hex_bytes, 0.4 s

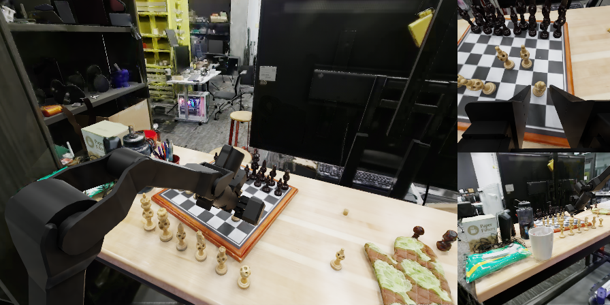R 38 448 490, 32 77 56, 86 0 -50, 32. Camera 524, 2 48 88, 100 -4 0

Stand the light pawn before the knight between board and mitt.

7F78098637F17F07FBFFF
